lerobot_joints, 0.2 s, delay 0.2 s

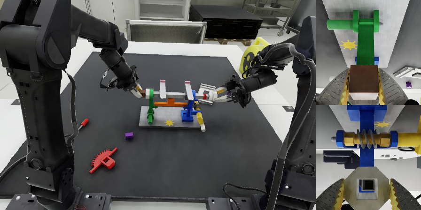R joints -11 124 88 -76 -59 64, 364 -196 131, 0 87 -49, -100 -1 -1, 37. L joints -8 112 85 -57 32 -103, 361 105 132, -1 -55 -84, 100 0 -1, 22. Camera -155 38 522, 76 -1 -65, 2 -100 4
{"right_j1.pos": -11.4, "right_j2.pos": 124.1, "right_j3.pos": 87.9, "right_j4.pos": -76.1, "right_j5.pos": -58.5, "right_j6.pos": 64.3, "right_grip.pos": 42, "left_j1.pos": -8.5, "left_j2.pos": 111.8, "left_j3.pos": 84.5, "left_j4.pos": -56.8, "left_j5.pos": 32.5, "left_j6.pos": -103.1, "left_grip.pos": 25}

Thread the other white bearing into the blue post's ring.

{"right_j1.pos": -10.9, "right_j2.pos": 123.7, "right_j3.pos": 86.5, "right_j4.pos": -75.2, "right_j5.pos": -59.2, "right_j6.pos": 65.0, "right_grip.pos": 0, "left_j1.pos": -8.5, "left_j2.pos": 111.8, "left_j3.pos": 84.5, "left_j4.pos": -56.8, "left_j5.pos": 32.4, "left_j6.pos": -103.1, "left_grip.pos": 0}
